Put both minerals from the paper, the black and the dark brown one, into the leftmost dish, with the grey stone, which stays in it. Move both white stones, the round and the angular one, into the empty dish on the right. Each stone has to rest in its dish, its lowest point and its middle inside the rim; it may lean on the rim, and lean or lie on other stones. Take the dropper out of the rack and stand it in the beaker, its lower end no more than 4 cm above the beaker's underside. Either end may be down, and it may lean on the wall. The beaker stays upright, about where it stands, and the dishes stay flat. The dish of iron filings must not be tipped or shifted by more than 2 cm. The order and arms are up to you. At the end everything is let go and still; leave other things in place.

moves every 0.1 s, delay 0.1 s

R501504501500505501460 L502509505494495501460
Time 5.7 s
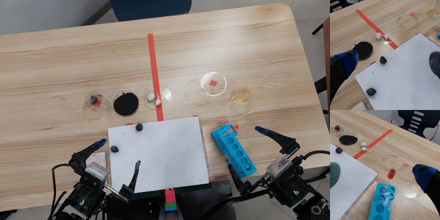C576 R544636267439525575575487565093e577597180 L476645263548534581585503448093e445605173

R503507502501510503460 L504517512488490503460
R502510501501512504460 L506518517486487503460
R503509503501512503479e488506496 L506516519487487502479
R502509503501512503491e488506497 L507517518487487502491
R502509503501512504500 L506517518487487502500
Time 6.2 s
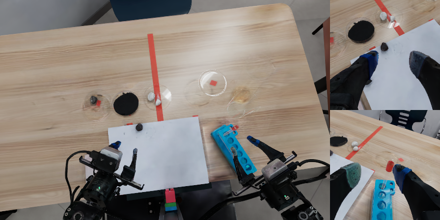C576 R546641267453523585586491550040e571599178 L478656268530557576594498465040e452613177

R502509503501512504500 L506518517486486502500
R503508503501512503500 L505520517486486503500
R503508503501512504500 L507520517486487502500
R503509503501512504500 L506520517486487502500
R502508504501511503500 L504519516486488502500
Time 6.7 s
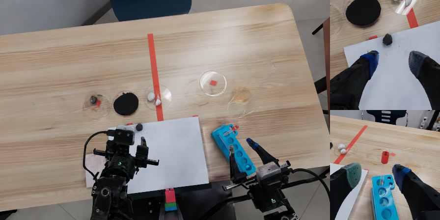C576 R547646268470521593595497531040e564603176 L480667274510577563599497487040e462622188

R501506505501510503500 L504517514488489502500e507511532
R500504505502508502500 L502513512491491502500e499507528
R500502506502506501500e501504504 L501511509494495501500
R500500506501504501500e506503504 L499509507496496500500
R499499505 L499508505496496500500
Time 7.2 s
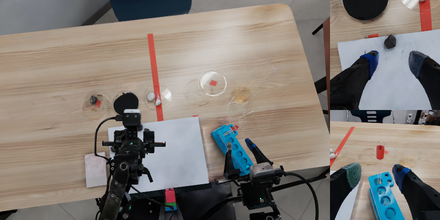C576 R547648269482519596598500519040e559605177 L481674279501585553600500499040e466626199

R500499505501502500500 L500507505497496500500e493501514
R501499505 L500506505497497500500e490501514
R501499505501502501500 L498506505497498501500
R500500505e506502504 L497506505498497501500
R500500504500502501500e507502504 L498504503
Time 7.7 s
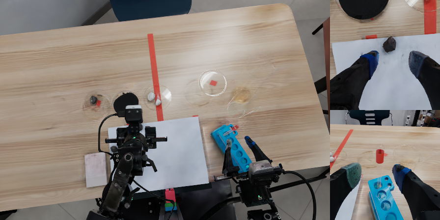C576 R547648271484517597599501516040e560606178 L481678280497588548600501504040e464627204

R500500502 L500501502e495500506
R501500502 L500498503e495500505
R501499502 L499498503
R501499502 L497498503
R501499502 L498498503
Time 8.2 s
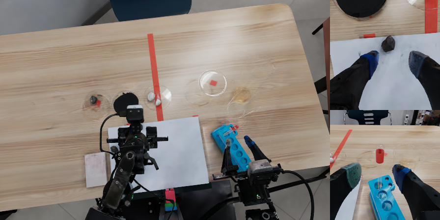C576 R547648271484518597599501516040e561606178 L482679280498588547600500503040e464627206

R501499502 L498498503
R501499502 L498499503
R501499502 L498499503
L498498503
L498498503
L498498503
L498498503
L498498503
R500501506 L498504505500500500500
R500502511 L498509507
R499501510 L498508505500501500500
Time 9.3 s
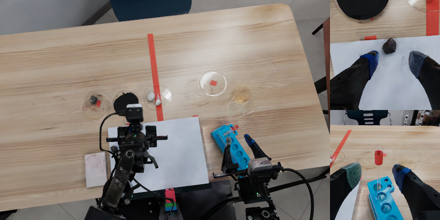C576 R547649274485518597599501515040e561607179 L481680282497588547600501504040e463627207

R499501507 L499507504
R499502506 L500506504500502499500e492499507
R500501507 L499507504e491499508
R500501507 L497506505500502501500
R500501507 L498507504
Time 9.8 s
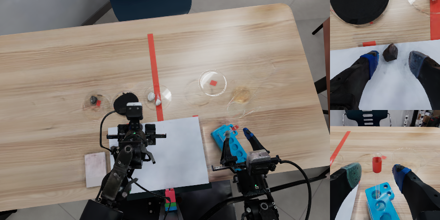C576 R547649277485518597599501515040e562610182 L481683284499588547600500501040e462627210

R499501505e506502505 L500504503
R499500503e506501504 L501503501
R499501503 L501503502501502500500
R500500502 L501502501e495499504
Le495499504
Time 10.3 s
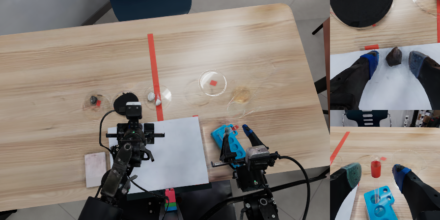C576 R547649279485517597599501515040e563611184 L481685284500588547600500499040e461627211

hold
hold
hold
hold
hold
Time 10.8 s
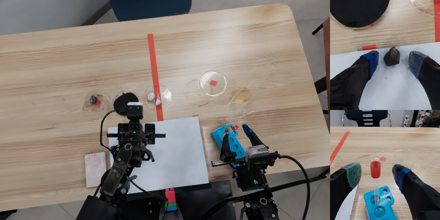C576 R547650279485518597599501515040e563611184 L481685284500588547600500499040e460626211

hold
hold
hold
R500500500500500500460 L500500500500500500461
R500500500500500500460 L500500500500500500461
R500500500500500500474 L500500500500500500475
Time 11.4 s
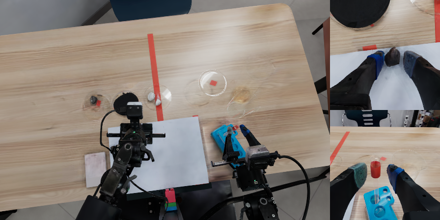C576 R547649279485517597599501515010e563610183 L481685284500588547600500499022e460626211

R500500500500500500490 L500500500500500500479
R500477500500500499490 L500487500500500500479
R500454500500500499490 L500475500499500500479
R501436501 L497465504
R501434501 L493463506
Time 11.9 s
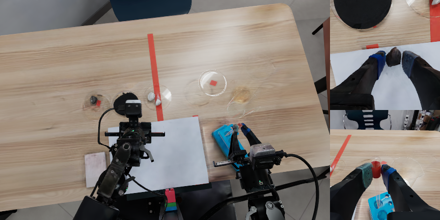C576 R547636279485519597599501516010e564607180 L481678284500589546600500499022e458626211

R500458500 L493475506
R500482500 L497489504
hold
hold
hold
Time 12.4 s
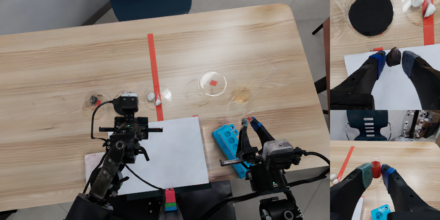C576 R546626279484518597599501516010e566603177 L479672286500588547600500499022e456625212

hold
hold
hold
hold
R511499510500503504490 L490500504501498500490
R522497520500506507490 L480501508500496500490
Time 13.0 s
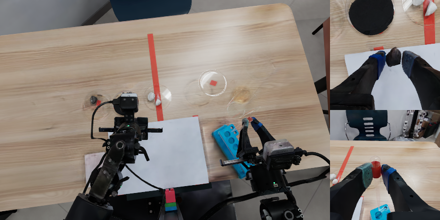C576 R548626280486518597599503514010e566604179 L478672286500588547600500500022e456625213

R521495521501506505490 L479501508500496500490
R521494522501506505490 L478501510501496500490
R524495524501506507490 L476502511501496500490
R528493528502507507490 L471502512501495501490
R519495519501505505490 L480501509500497501490
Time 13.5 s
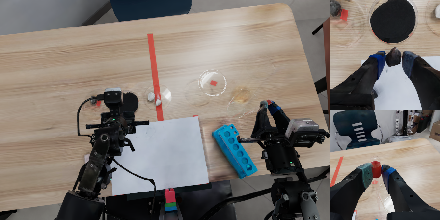C576 R560624291495518598599515502010e567611186 L467672291496588547600500508022e453624215

R517503519501506505490 L478502509500496500490
R520513522500507508490 L473502511500495500490
R521515523500508508490 L468502513501494501490
R511523513501505505490 L473505513501495501490
R501531505501502503490 L475509511500496500490
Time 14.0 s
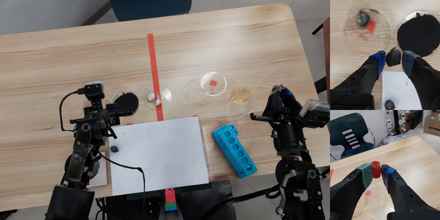C576 R570630300505517598597524491010e566616194 L455673296492588546599500516022e451623218

R494538501 L476510510500496500490
R494527501 L481507508500496501490
R495522502 L490511505
R495519502 L496514504500499500490
R495519501 L498515502500499499490
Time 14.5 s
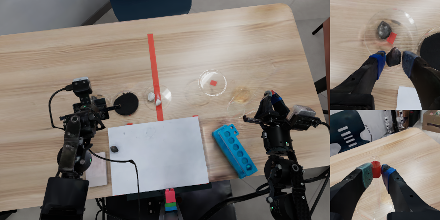C576 R569643300505518598596525491010e564619197 L447677299488588545598502522022e450622221

R495515501 L501512502
R495512502 L500510502500499499490
R494509502 L500508502
R494507501 L501507503
R495507501 L501506502
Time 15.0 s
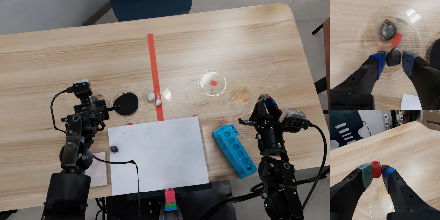C576 R568650300505518598596525490010e563620199 L446683299488589545597502523022e452622223

R495507502 L502506502501499499490
R495507502 L502506502
R494504502 L502505502
R495501501 L501503501
R495499501 L502501501
